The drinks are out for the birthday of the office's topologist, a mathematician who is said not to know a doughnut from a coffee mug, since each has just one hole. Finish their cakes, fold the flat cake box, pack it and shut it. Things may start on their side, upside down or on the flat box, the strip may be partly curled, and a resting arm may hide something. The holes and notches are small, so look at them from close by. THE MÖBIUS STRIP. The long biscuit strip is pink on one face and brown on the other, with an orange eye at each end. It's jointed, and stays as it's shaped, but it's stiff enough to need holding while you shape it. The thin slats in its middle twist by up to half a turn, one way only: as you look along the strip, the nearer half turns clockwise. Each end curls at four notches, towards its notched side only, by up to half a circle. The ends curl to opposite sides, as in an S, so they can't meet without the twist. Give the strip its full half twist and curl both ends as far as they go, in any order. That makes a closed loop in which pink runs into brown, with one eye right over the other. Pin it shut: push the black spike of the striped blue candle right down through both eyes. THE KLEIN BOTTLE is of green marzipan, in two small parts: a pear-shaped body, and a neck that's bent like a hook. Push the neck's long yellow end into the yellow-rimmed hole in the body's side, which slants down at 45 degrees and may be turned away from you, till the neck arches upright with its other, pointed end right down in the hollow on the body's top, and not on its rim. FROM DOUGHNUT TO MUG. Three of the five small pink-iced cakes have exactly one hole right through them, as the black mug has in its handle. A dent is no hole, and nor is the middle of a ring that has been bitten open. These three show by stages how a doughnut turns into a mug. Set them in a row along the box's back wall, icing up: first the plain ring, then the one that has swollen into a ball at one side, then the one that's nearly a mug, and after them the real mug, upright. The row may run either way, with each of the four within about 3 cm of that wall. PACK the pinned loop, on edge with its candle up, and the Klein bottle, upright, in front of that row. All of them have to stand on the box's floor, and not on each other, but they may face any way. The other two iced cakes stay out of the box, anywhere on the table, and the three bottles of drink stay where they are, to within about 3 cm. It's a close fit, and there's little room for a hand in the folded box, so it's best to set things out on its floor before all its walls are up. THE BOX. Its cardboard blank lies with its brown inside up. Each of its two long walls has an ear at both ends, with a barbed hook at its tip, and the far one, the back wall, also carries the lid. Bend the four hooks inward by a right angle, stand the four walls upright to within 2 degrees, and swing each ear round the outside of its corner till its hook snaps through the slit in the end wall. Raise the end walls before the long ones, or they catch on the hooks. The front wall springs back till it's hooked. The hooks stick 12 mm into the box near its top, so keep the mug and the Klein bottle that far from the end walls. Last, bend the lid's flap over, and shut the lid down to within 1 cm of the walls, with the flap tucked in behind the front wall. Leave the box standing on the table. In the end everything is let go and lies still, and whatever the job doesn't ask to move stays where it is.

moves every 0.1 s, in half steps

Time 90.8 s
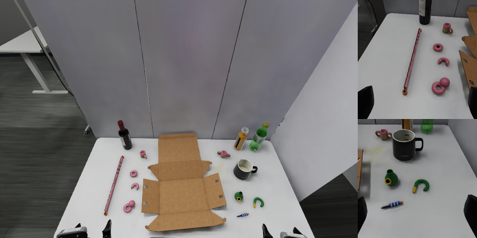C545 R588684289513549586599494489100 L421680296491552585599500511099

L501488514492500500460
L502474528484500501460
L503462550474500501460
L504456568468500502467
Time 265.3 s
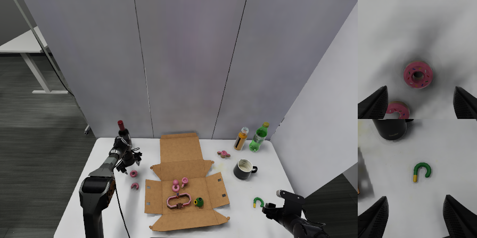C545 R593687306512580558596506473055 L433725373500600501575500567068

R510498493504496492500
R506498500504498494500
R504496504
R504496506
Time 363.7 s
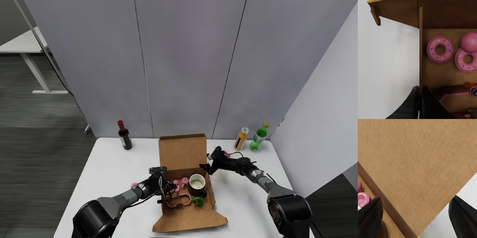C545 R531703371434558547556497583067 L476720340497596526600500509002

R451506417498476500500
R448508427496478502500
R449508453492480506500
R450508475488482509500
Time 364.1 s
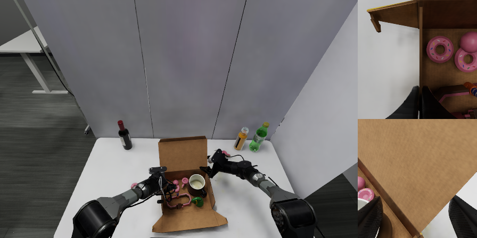C545 R531703368435558548557496582067 L476720340497596526600500509002

R451506491485484511500
R454504501485486511500
R462502504486488509500
R470502504488490507500
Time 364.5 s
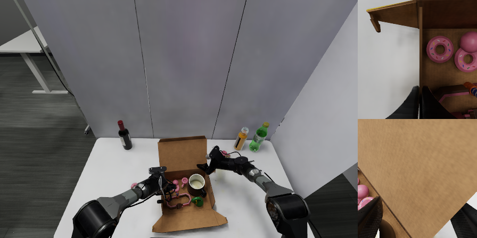C545 R527703371431558544555504583067 L476720340497596526600500510002

R478502503490492505500
R484504505492494502500
R488504505494496502500
R490504505494496502500
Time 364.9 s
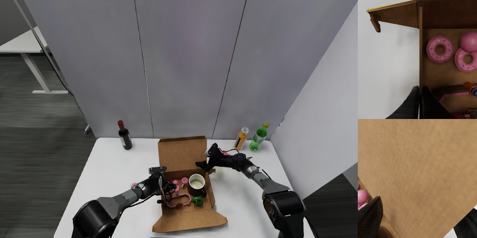C545 R526703374430557542555507583067 L476720340497596526600500510002

R490504505494496502500
R490502503494496502500
R492504496494496500500
R492504492496496500500
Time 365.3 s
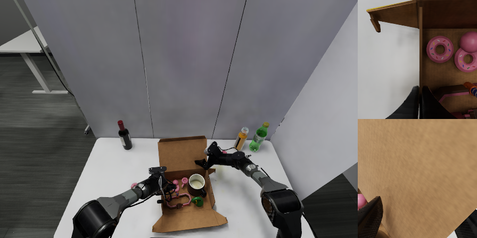C545 R525703376429557542556509583067 L476720340497596526600500510002

R491504488496494500500
R491504488498494500500
R491504490498494500500
R491504490498494500500
R491504488498494500500
R491504488498494500500
R491504488
R491504488
R491504488
R491504488
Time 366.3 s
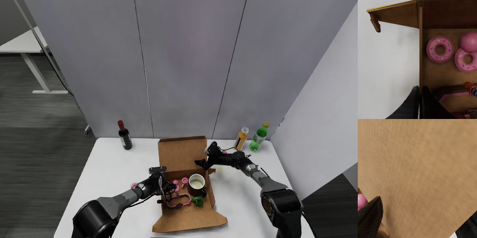C545 R525703376429557541555509583067 L476720340497596526600500510002

R493504490
R496504492
R500504496
hold
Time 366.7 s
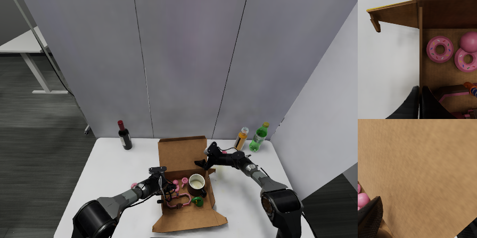C545 R525703375428558540554510584067 L476720340497596526600500510002

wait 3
R497502486502498498500 L500498500
R496502472504496496500 L500496500
R498502458508494496500
R497494452514492495500
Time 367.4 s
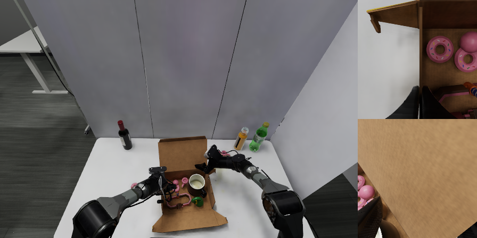C545 R525705371429559539553508584067 L476720340497596526600500509002

R495492448516492495500
R488492437516486495500
R484492435514486495500 L496498498
R476492431512482497500 L496498500
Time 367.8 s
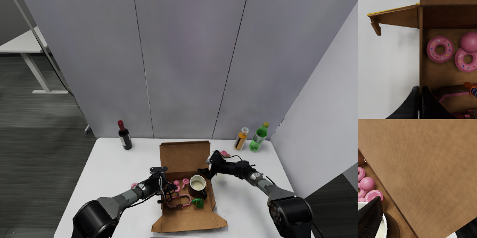C545 R528705365432559543553499585067 L477720340498596527600500506002

R473494447508484500500 L496498500500494500498
R470496460504484500500 L494498500500492500498
R469496488498488504500 L494498500500492500498
R469494510492490506500 L494498500500492500498
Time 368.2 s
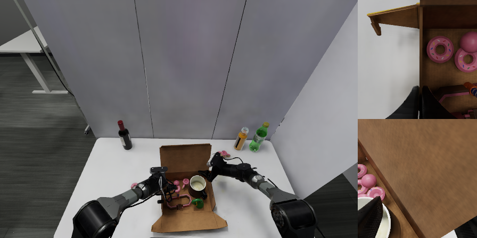C545 R528704364432559544552496586067 L477720340498596527600500506002

R469492524490492509500 L494498500500492500498
R476492529490496509500 L496498500
R488494531492500506500 L496498500
R496496530494504504500 L496498500
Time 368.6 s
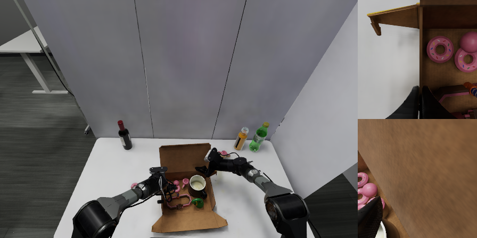C545 R525704368428558539550502587067 L477720340498596527600500507002

R497496520 L496498500
R499496518 L496498500
R499496518498502502500 L496498500
R499496520496502502500
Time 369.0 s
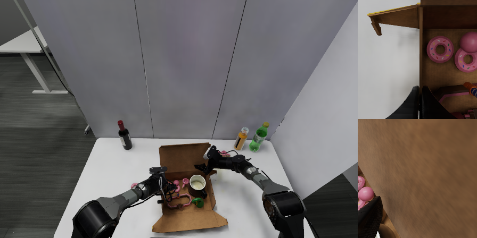C545 R524704371428558539550504586067 L477720340498596527600500508002

R499496520
R501494520496504502500
R503494518
R505496514
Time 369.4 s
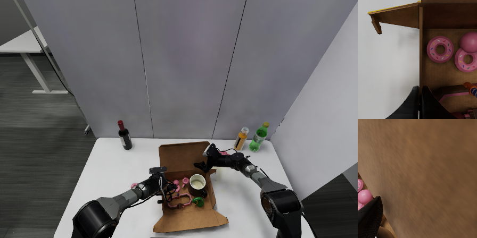C545 R523704373428558538551507586067 L477720340498596527600500510002

R505496512
R505494510
R504494508
R506494508
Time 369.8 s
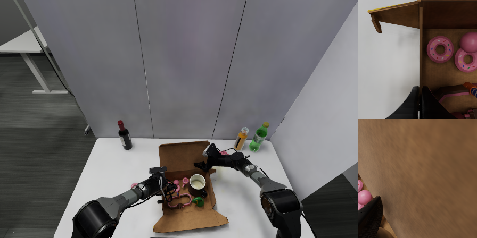C545 R523704373428558538551507586067 L477720340498596527600500510002

R504494508
R504494508
R506494508
R504494508
R504494508
R506494508
R504494508
R504494508
R521494513
R535492516
R557490517
R573490516
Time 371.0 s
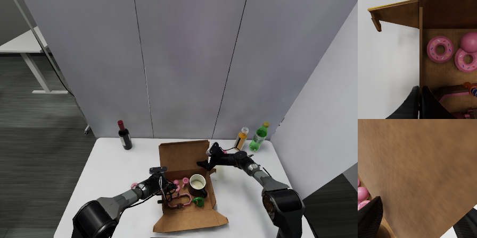C545 R529704375428558538551508585067 L477720340498596527600500510002

R572488506496506502500
R568484496494506502500
R549482477484512505500
R534480462476516507500
